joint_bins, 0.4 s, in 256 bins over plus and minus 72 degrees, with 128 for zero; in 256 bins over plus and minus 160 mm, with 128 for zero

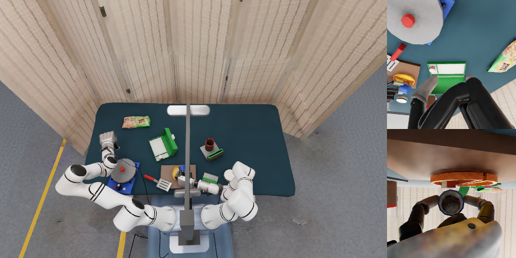R joints 55 -112 -15 -75 -90 70 -101, 302 28 56, 90 17 -41, -19 98 -1, 42, tips 14 91 127, 5 128 152, -8 78 94, -25 81 77, -43 76 77. L joints -46 -36 -16 -113 -3 43 47, 432 413 221, 15 -43 -89, 94 35 0, 45, tips 22 90 124, 45 128 144, 34 76 79, 51 74 70, 61 80 51. Camera -149 -3 1396, 49 -3 -87, -5 -100 1

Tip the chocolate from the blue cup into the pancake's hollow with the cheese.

121 119 125 144 122 136 124 49 128 128 128 128 128 128 128 128 128 128 128 128 128 128 128 128 128 128 128 128 128 128 128 128 128 128 128 128 128 128 128 128 128 128 128 128 128 128
